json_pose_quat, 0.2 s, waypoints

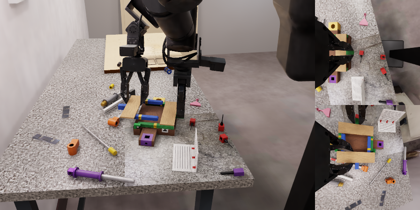R 472 -34 61, 0 26 -96, 100 3 0, 47. L 302 -14 45, 0 0 -100, -3 100 0, 16. Camera 242 755 499, 16 -86 -48, -98 -18 0
{"right": {"position": [0.472, -0.034, 0.061], "rotation": [0.095, -0.690, -0.711, -0.094], "gripper": 0.047}, "left": {"position": [0.302, -0.014, 0.045], "rotation": [0.002, -0.016, 1.000, -0.001], "gripper": 0.016}}

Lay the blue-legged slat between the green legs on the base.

{"right": {"position": [0.466, -0.034, 0.043], "rotation": [0.092, -0.688, -0.715, -0.089], "gripper": 0.000}, "left": {"gripper": 0.000}}
